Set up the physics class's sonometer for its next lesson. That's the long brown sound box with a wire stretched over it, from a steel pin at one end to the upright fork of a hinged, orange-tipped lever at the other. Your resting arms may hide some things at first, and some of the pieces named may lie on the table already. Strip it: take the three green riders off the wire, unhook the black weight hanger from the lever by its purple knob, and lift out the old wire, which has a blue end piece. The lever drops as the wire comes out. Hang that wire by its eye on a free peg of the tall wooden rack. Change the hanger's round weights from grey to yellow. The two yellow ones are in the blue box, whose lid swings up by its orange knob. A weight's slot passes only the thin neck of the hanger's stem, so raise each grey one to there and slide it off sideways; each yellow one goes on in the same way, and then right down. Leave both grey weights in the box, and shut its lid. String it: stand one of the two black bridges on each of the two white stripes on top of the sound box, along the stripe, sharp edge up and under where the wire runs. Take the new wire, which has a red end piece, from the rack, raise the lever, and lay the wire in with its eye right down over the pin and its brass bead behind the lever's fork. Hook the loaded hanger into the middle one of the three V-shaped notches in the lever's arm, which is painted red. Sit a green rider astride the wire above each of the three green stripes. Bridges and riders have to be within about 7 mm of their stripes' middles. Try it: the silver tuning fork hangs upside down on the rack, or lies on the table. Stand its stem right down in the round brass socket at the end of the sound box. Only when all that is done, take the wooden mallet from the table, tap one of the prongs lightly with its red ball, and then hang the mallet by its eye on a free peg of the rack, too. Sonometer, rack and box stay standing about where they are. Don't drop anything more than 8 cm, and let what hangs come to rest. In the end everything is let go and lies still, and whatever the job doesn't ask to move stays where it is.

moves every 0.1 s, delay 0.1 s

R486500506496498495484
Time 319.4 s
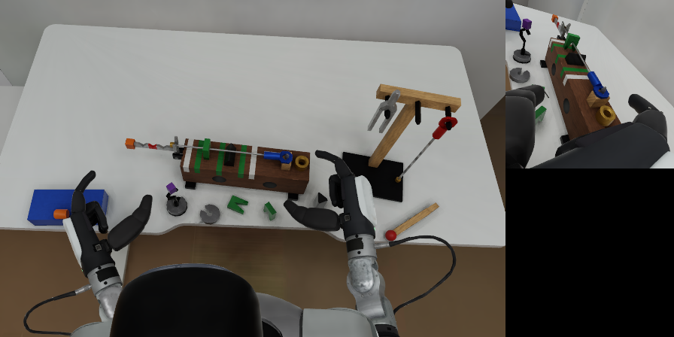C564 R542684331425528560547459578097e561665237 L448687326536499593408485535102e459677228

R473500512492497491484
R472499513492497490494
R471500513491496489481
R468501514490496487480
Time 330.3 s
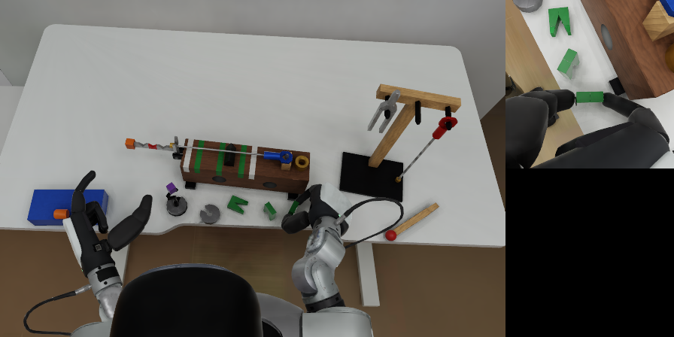C564 R539712326456586526550499586031e548673249 L448687326536499593408485535102e459677228

R503503497500501499516
R502503497499501499505
R502502497
R502502497
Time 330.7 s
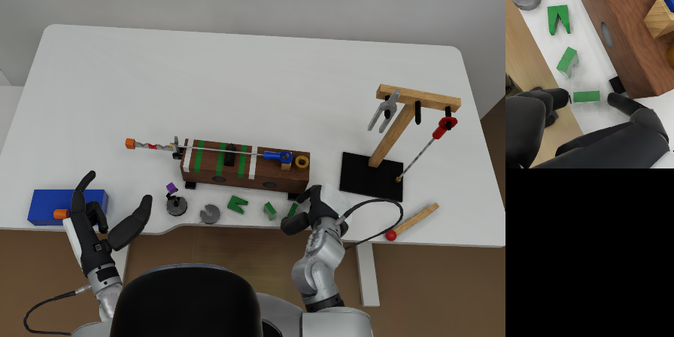C564 R539713326457586526551500586043e548673249 L448687326536499593408485535102e459677228

R502501497
R502500498
hold
hold
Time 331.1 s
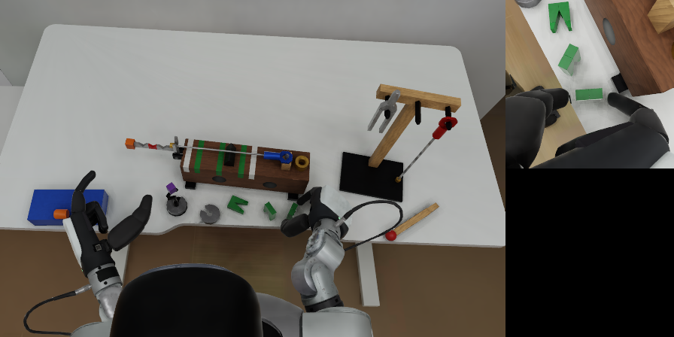C564 R539713325457587526551500586043e548673248 L448687326536499593408485535102e459677228

hold
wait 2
R503494498
R506488496
R509482495
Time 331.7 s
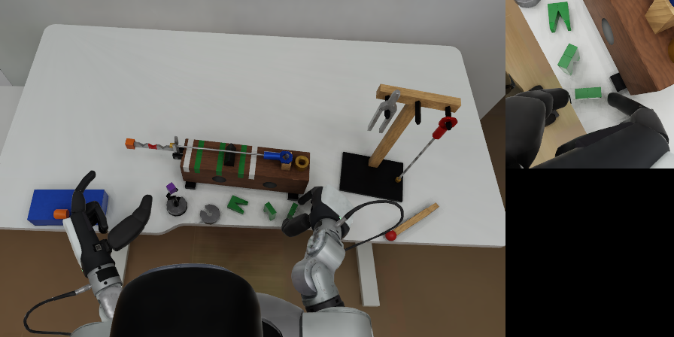C564 R541711325458587526551499586043e550673248 L448687326536499593408485535102e459677228

R510479495
R516471501498497498487
R522464507497496495487
R523460514496495493495
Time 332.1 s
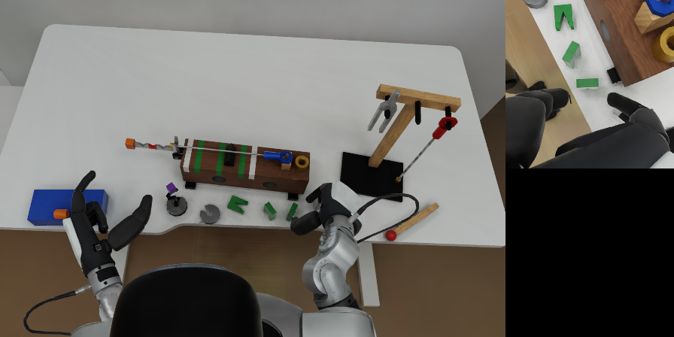C564 R545702325460589523547499588036e557669253 L448687326536499593408485535102e459677228

R520462515495495494500
R510467520493492492500
R501473523491490489500
R493478526490489486500
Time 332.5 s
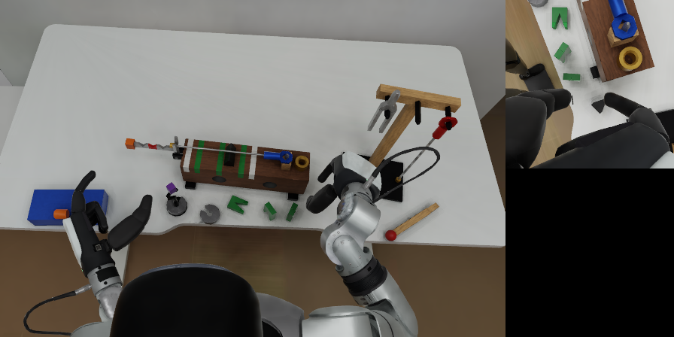C564 R547688333467594513535499594036e564660268 L448687326536499593408485535102e459677228

R490481527489489485500
R486486526488489485500
R486486526489489484500e484465543
R480496522491491488500e480473535
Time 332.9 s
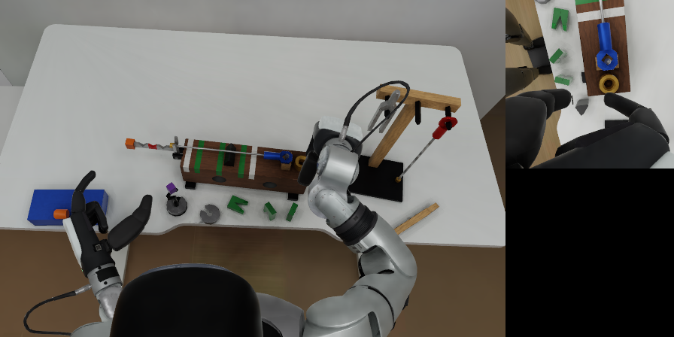C564 R540681343485599499519503598036e561651284 L448687326536499593408485535102e459677228

R477506515491494492500
R479509511494497495500
R484503512498499496500
R486501511499500498500
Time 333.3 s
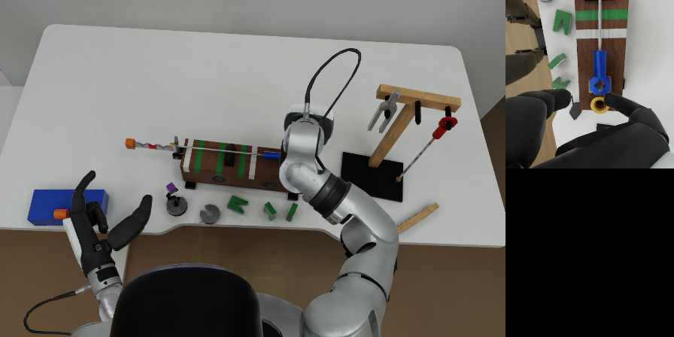C564 R532684346495599490511511599036e554646293 L448687326536499593408485535102e459677228

R488499511500500498500
R492497511e490490509
R493496509501500499500e492489508
R493496508500500500500
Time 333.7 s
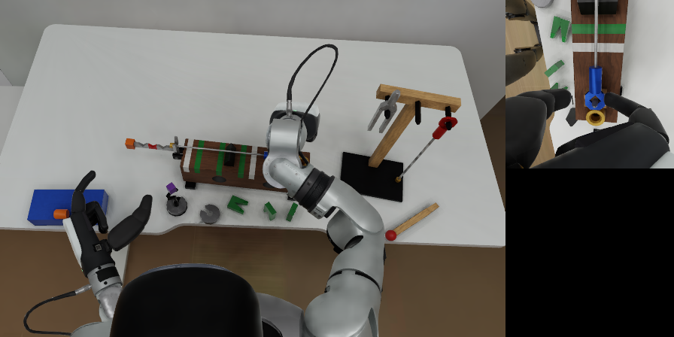C564 R527686348499599489509511599035e549645295 L448687326536499593408485535102e459677228

R494498506
R493496508500501500500
R492496507
R496495507
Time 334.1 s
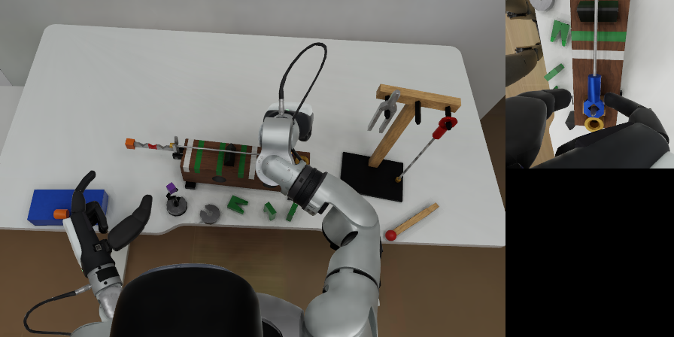C564 R525687349500599487509513599035e547645296 L448687326536499593408485535102e459677228

R498494506
R499492506
R498492505
R498492505
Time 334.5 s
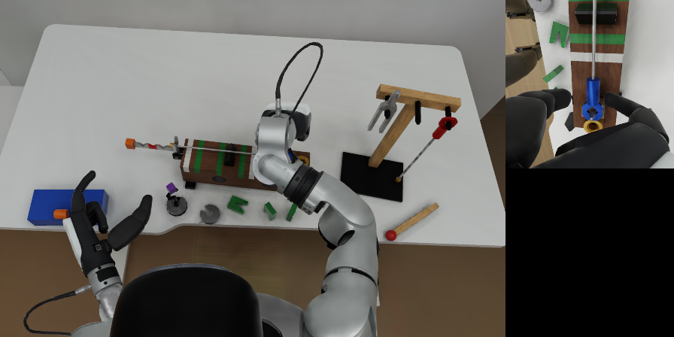C564 R525688349500599487509513599035e546644297 L448687326536499593408485535102e459677228

R499492505
R499494503
R499496502
R500498501
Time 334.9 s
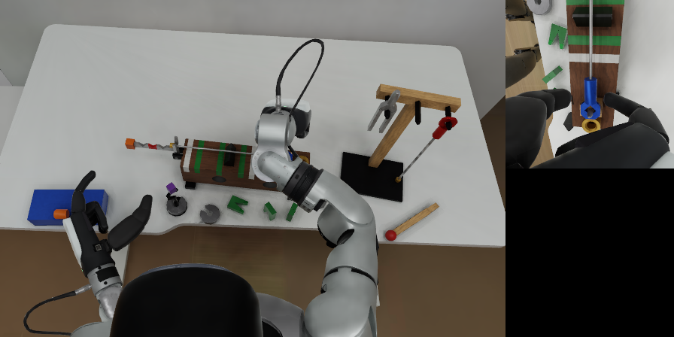C564 R525686350499599488510512599035e546644297 L448687326536499593408485535102e459677228

hold
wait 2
R500506499
R500511499500499500500
R500513499
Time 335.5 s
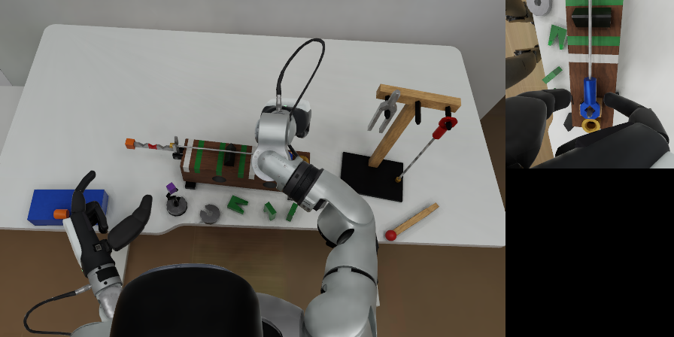C564 R525687350499599488510512599035e546644297 L448687326536499593408485535102e459677228

R500510499
R500509499
R500510499
R500511498
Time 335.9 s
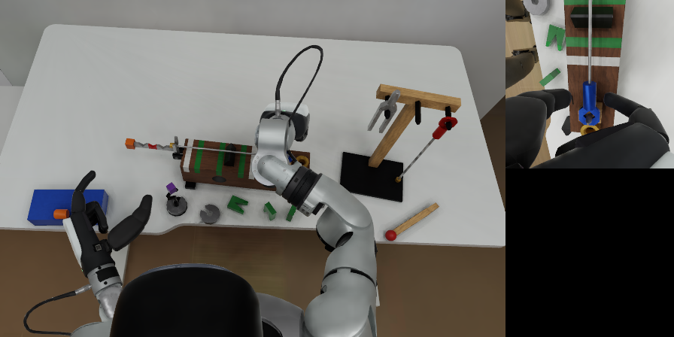C564 R524690350499599488509512599035e546646296 L448687326536499593408485535102e459677228

R501510499
R501508499500500499493
R501507499500500499493
R501505499500500499493
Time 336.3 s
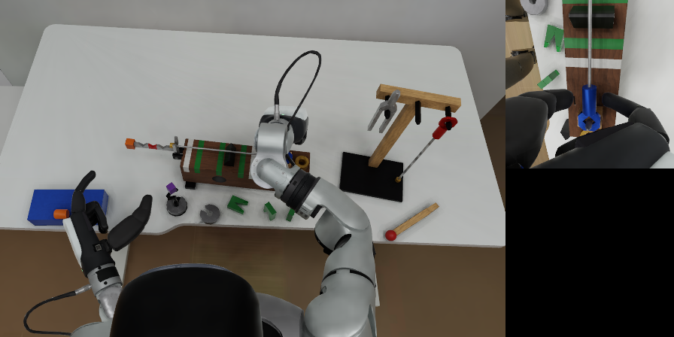C564 R524692350499599488509512599028e545647295 L448687326536499593408485535102e459677228

R502504499
R502503499
R501503499
R501503499
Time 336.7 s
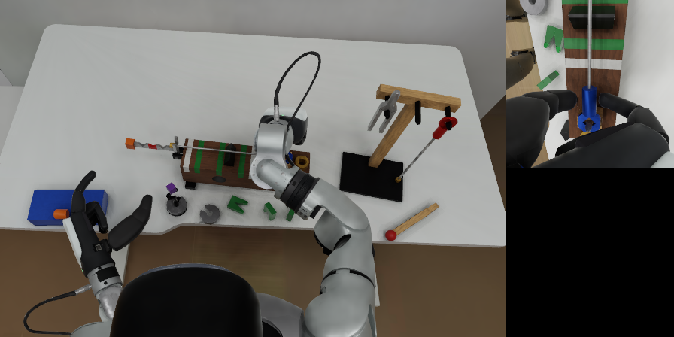C564 R524692350499599488509512599024e545648295 L448687326536499593408485535102e459677228

R501502500
R501501500500500500479
R501501500500500500479
R500500500500500500489
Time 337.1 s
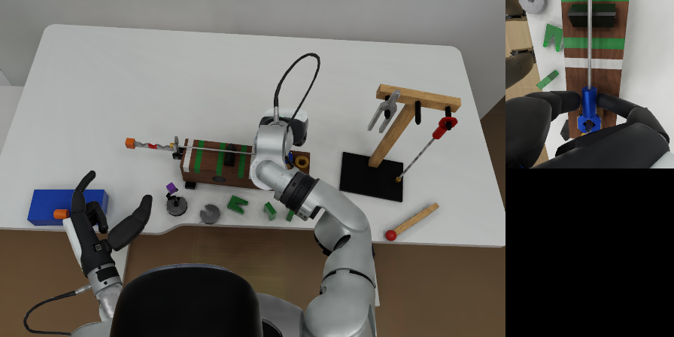C564 R524693349499599488509512599016e545648295 L448687326536499593408485535102e459677228

R500500500500500500489
R500500500500500500489
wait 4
R500491500
R500482500
R502476499
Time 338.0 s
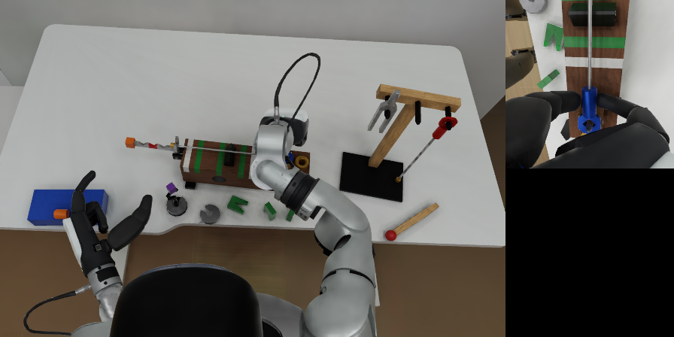C564 R525691349499599487510513599016e546647295 L448687326536499593408485535102e459677228

R503474500
R508478498505493498490
R511482496509487497490
R515485494513483496490
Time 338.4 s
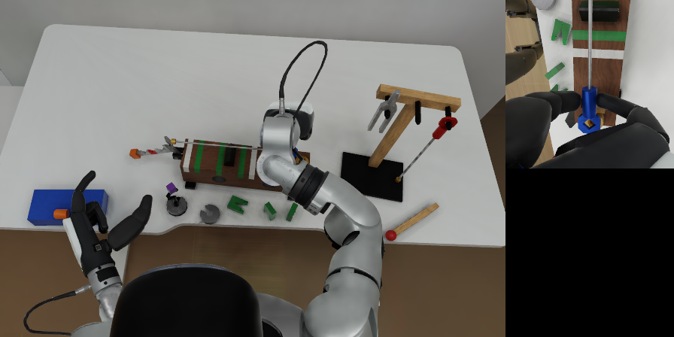C564 R528685348502600490504510599016e552644294 L448687326536499593408485535102e459677228

R511486494514480497490
R511484495515480497490e536498474
R511484495514480497490e535495471
R508486493513480498490
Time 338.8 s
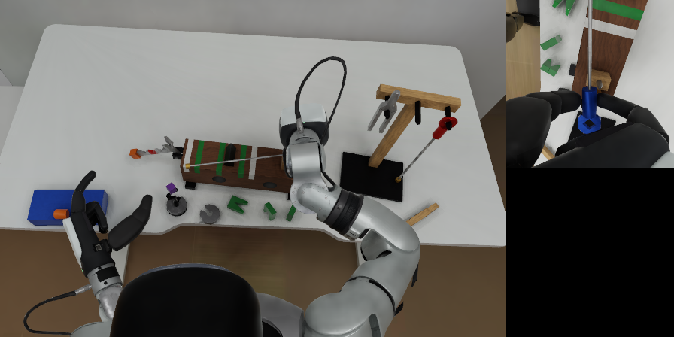C564 R536682345509599507482495598016e565645285 L448687326536499593408485535102e459677228

R509487493513480499490
R510483495514480498490
R511480496515480498490
R509481495514480499490
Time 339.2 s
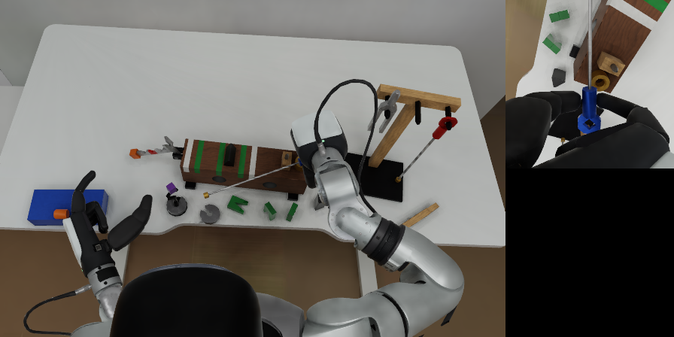C564 R542681341510597521460485591016e575641271 L448687326536499593408485535102e459677228

R512481496514481499490
R511479498515480499490
R513480498515481499490
R514479498516481499490
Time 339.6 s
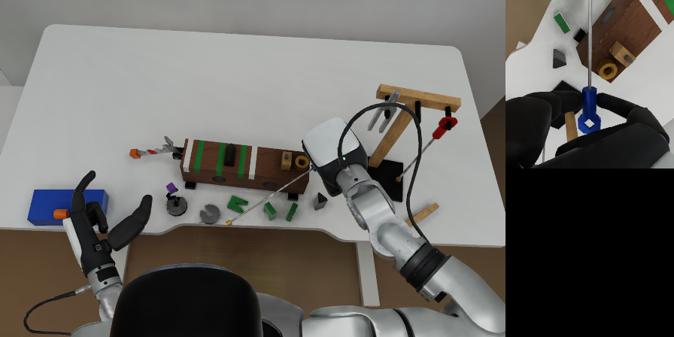C564 R547679338508594534442477578016e581633260 L448687326536499593408485535102e459677228

R514478498516482499490
R515479499515482499490
R518478501515482498490
R519479503516488493490
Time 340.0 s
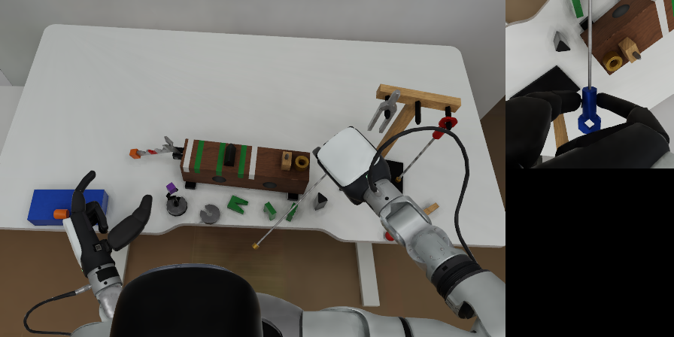C564 R553675335499587550423467555016e581623253 L448687326536499593408485535102e459677228

R522483503516495488490
R521482506518499486490
R520479510519499485490
R522478511520500485490
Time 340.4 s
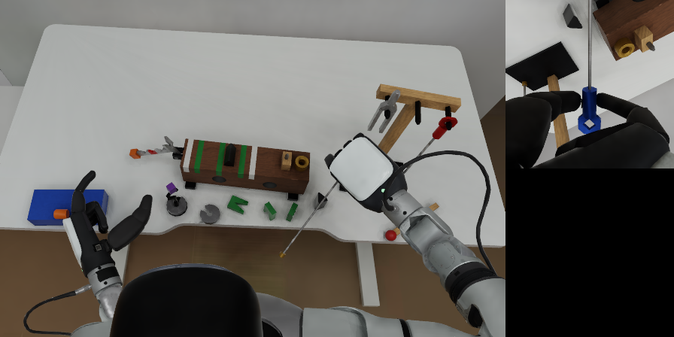C564 R560673334508577563415473545016e581621251 L448687326536499593408485535102e459677228

R523480510519500484490e501508491
R524481508519500484490
R525483507518500484490
R526484506517501484490
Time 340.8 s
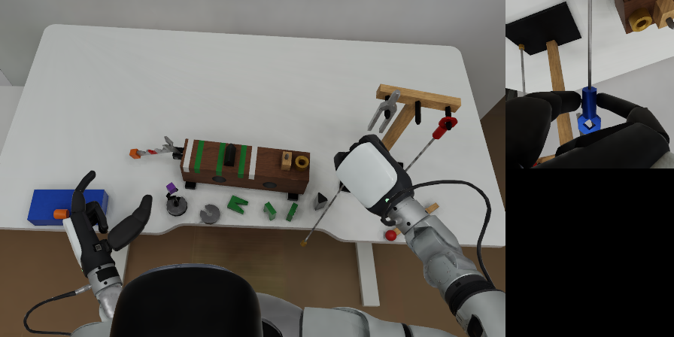C564 R565669336518560578409480537016e581624248 L448687326536499593408485535102e459677228

R527487504517501484490
R526487504517501484490
R527486504517501483490
R526487503516501483490
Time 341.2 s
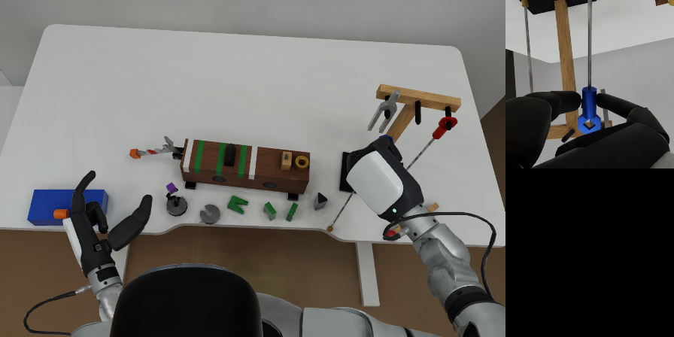C564 R572666337526539588406491532016e581630247 L448687326536499593408485535102e459677228

R527487502516501484490
R527488502516501484490
R527486502516501484490
R521489501511501489490
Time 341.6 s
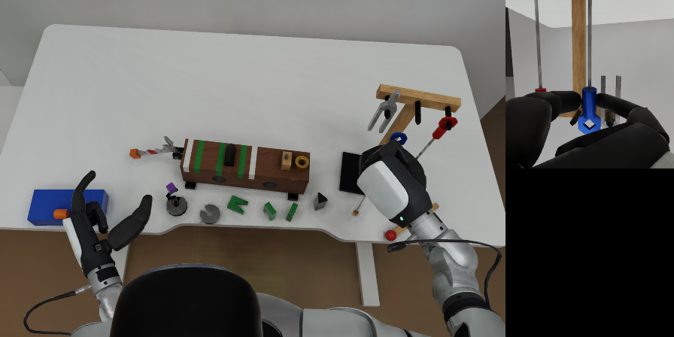C564 R578664339530517594404503529016e581637247 L448687326536499593408485535102e459677228

R520490501510502490490
R519490502511502490490
R520489503512502490490
R518491503508503494490
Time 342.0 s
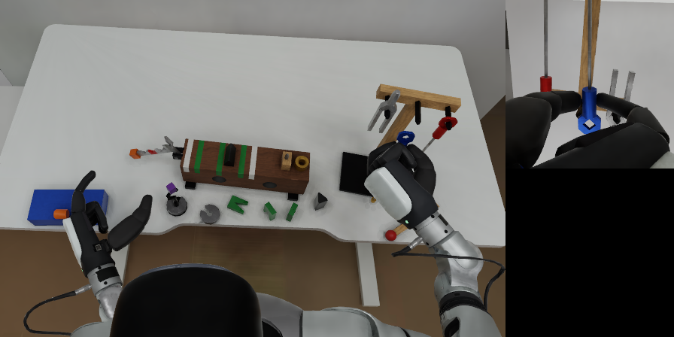C564 R582663340528503596405511528016e580642249 L448687326536499593408485535102e459677228

R515491504504503497490
R513492505502503500490e502495509
R513492507502503501490e502495510
R514493505502504502490
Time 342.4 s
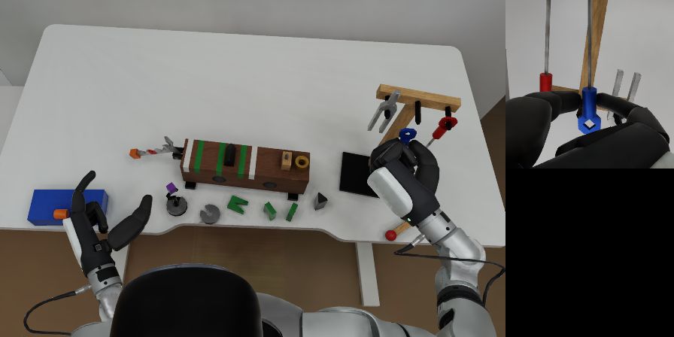C564 R582663342527501596405515527016e579644252 L448687326536499593408485535102e459677228

R515491502503505502490
R513490500503504502490
R512489500504504502490
R511489500504504502490
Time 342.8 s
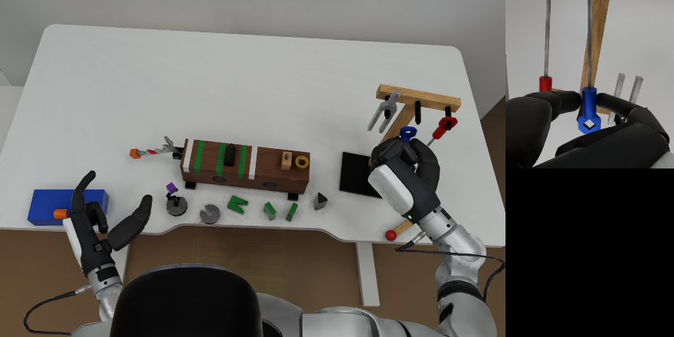C564 R583663342528501596405515527016e579644254 L448687326536499593408485535102e459677228

R511489501504504502490
R509491500503503501490
R507493500
R503495500
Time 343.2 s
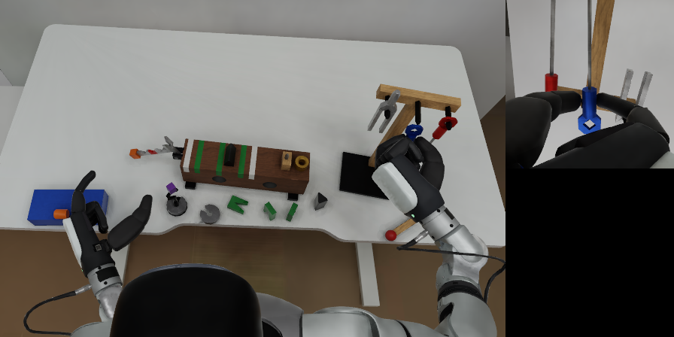C564 R586661343531499595406512531016e579644254 L448687326536499593408485535102e459677228

R502497500
hold
hold
hold
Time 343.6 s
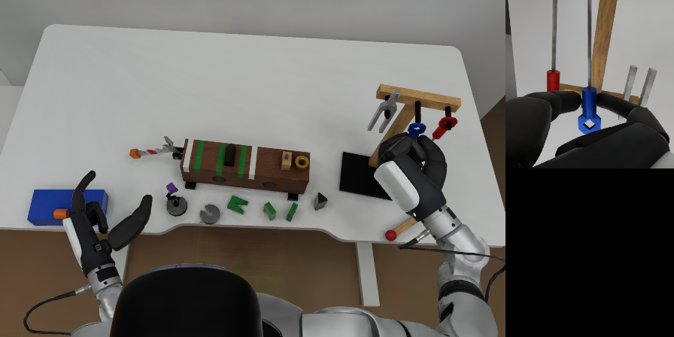C564 R586661343531498595406512531016e579644254 L448687326536499593408485535102e459677228

hold
R501501501
R501502502
R502502502
R500503503
R499503503
R499503504
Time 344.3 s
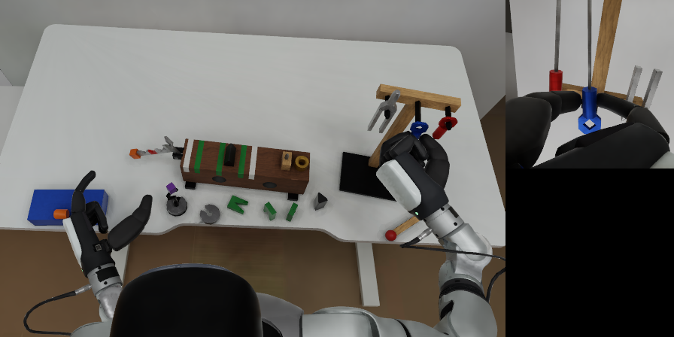C564 R587660344532498595406513532016e579644255 L448687326536499593408485535102e459677228

R498504504
R498504504
R498504503
R497504504
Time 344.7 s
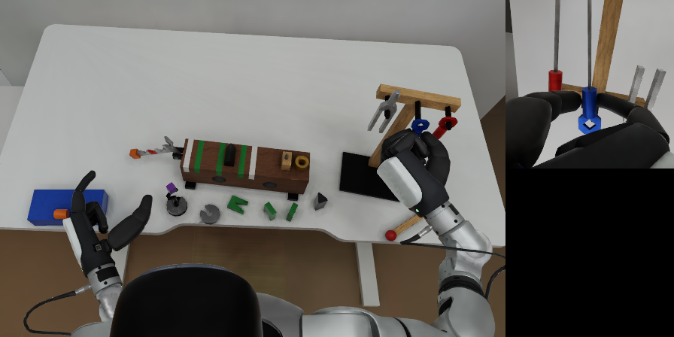C564 R588660345532498595406513532016e579645256 L448687326536499593408485535102e459677228

R498504504
R498504504
R498503503
R497503502e501497504
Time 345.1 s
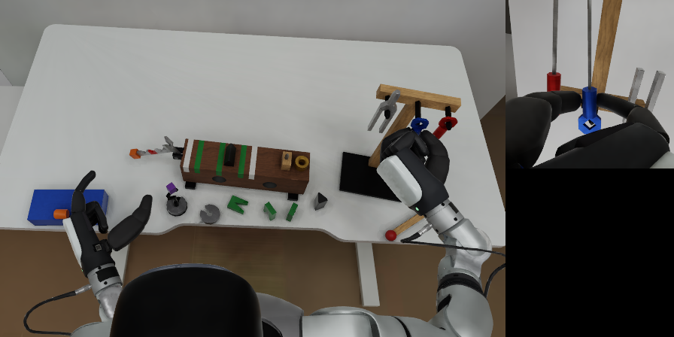C564 R588660346532498595406512532016e579645257 L448687326536499593408485535102e459677228

R497503502
R498503501
hold
hold
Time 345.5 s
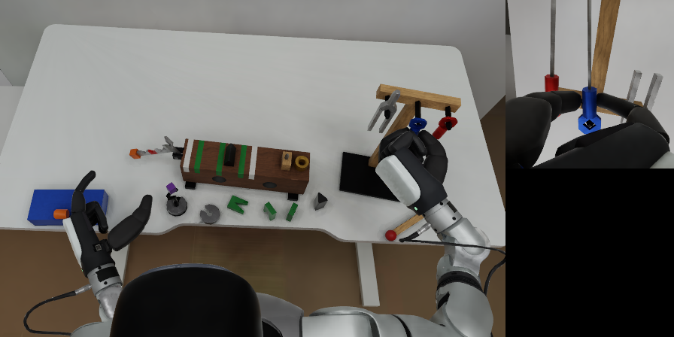C564 R587661346531499595406512531016e579644258 L448687326536499593408485535102e459677228

hold
hold
hold
hold
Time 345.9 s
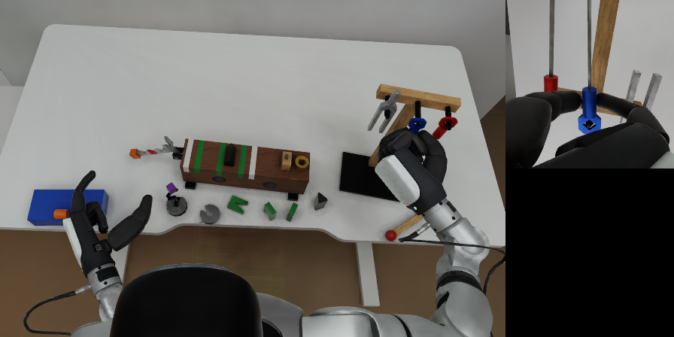C564 R587661346531499595406512531016e579644258 L448687326536499593408485535102e459677228

R501500503
R502500506499499501490
R502501507
R502504506
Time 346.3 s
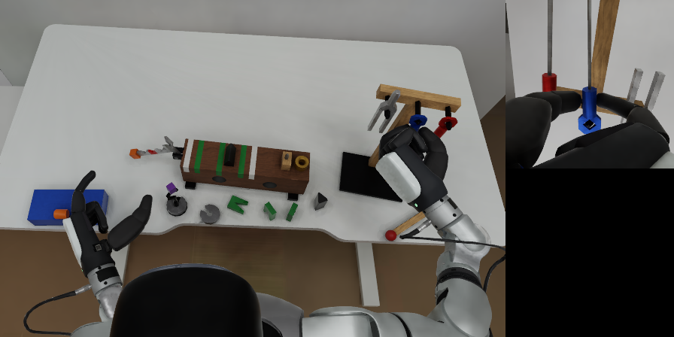C564 R587660347531498595406512531016e578644259 L448687326536499593408485535102e459677228

R502504506
R502504506
R501503504
R500503501
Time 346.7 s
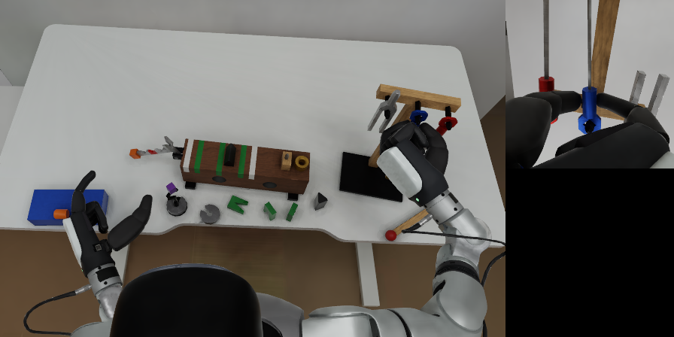C564 R588661350531499595405511530016e578645262 L448687326536499593408485535102e459677228

R499503500
R499502500
R499502500
R499502500
R499502500
R499502500
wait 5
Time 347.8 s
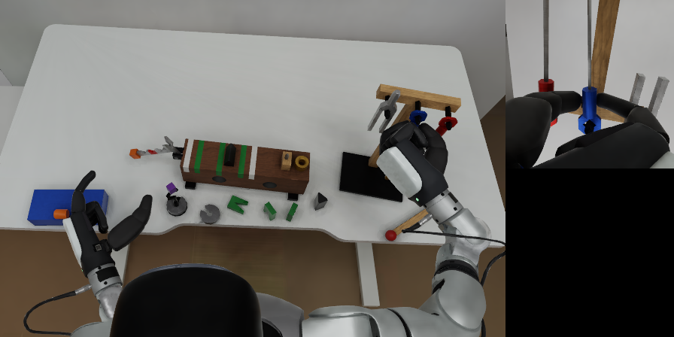C564 R588661350530499595405512530016e577646262 L448687326536499593408485535102e458676227

R500501500500500500516 L489506491494502502495
R500500500500500500516 L479513483488505505495
R500500500500500500511 L480509486490504504500
L478508486491503504500
L474511483489504504500
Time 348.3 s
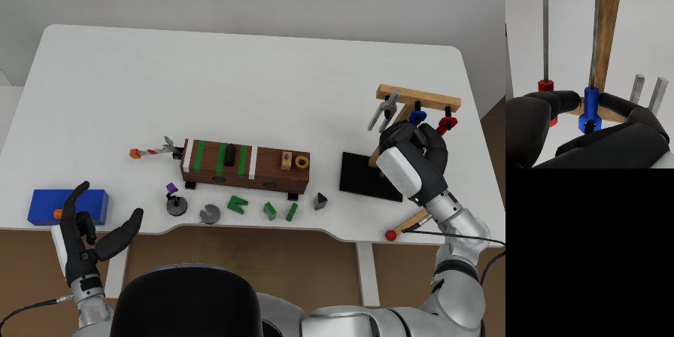C564 R588661350530500595405511530020e577646262 L443691320541512590411485543101e453672223

L478510485490503504500
R498499494 L474509485490502504500
R496500487 L471511482488503505500
R496499489 L474509485490502504500
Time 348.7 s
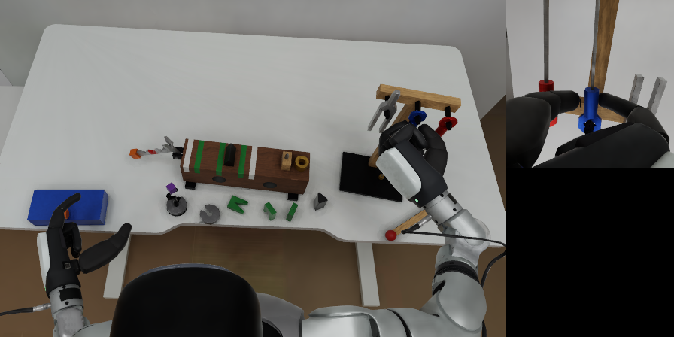C564 R587662348530501595405512530020e578645260 L436696314546528584415486551101e448667220

R494495487 L471509485490502505500
R494495482 L468513481488503506500
R494496485 L471510484490502505500
R496493495 L477507488490501505500
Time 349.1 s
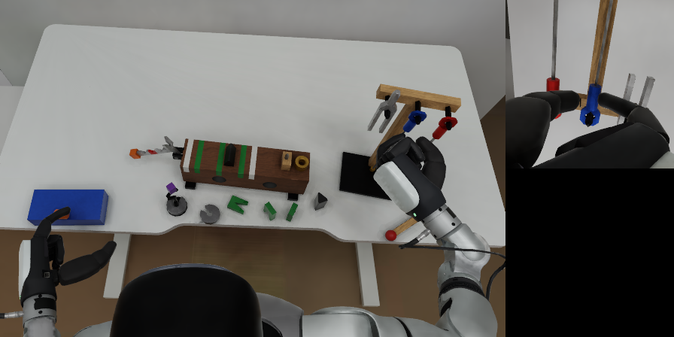C564 R585663342530501596405513529020e579643255 L430701307550542576419490558101e442661218

R501494500 L482506490488503506500
R503497499 L482509489484505509500
R502498499 L482510489483504509500
R502498499 L483510491483504509500
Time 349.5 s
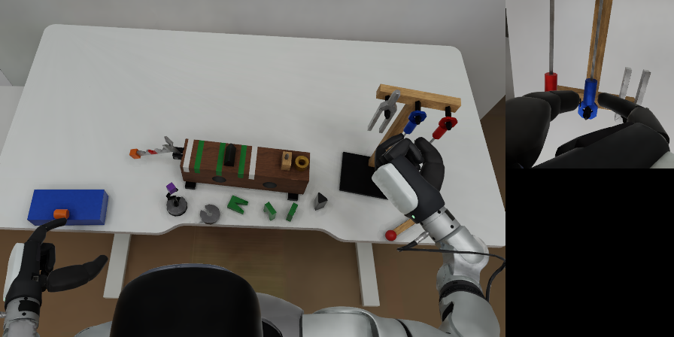C564 R585661342530500596405512529021e580642254 L428705303552558563425495566101e437656218

R502499499 L483509493483504509500
L485504497489502506500
L487504501495499504500
L488504504500497502500
